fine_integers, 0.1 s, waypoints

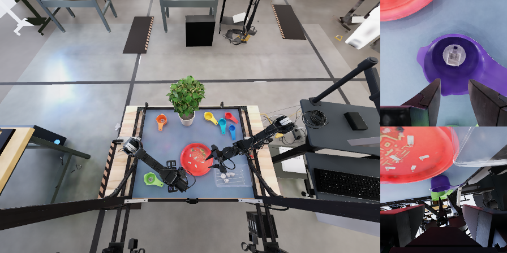R -146 -105 139, -29 80 -52, -95 -22 20, 52. L -216 135 83, 12 4 -99, -99 -11 -12, 26. Camera -301 19 1035, 43 0 -90, 0 -100 0
-14566,-10456,13884,-17924,15929,11852,5163,-21643,13547,8329,-22609,20192,-1001,2587

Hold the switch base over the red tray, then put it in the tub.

-14592,-10456,13802,-18063,15791,11747,5240,-21631,13608,8311,-22644,20301,-946,2584
